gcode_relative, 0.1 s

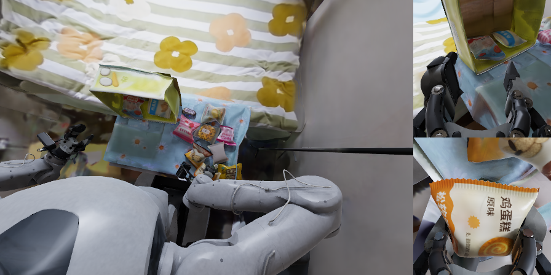R 151 -218 71, 17 -7 -98, 93 -33 18, 77. L 239 350 147, 84 -54 1, -54 -84 1, 55. Camera 215 -202 868, 14 3 -99, 19 -98 0

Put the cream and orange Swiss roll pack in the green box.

T1 G91 G1 X8.1 Y9.0 Z4.2 A-0.1 B-0.9 C0.8 S73.2
T2 G91 G1 X0.0 Y0.0 Z0.0 A0.0 B0.0 C0.0 S55.2
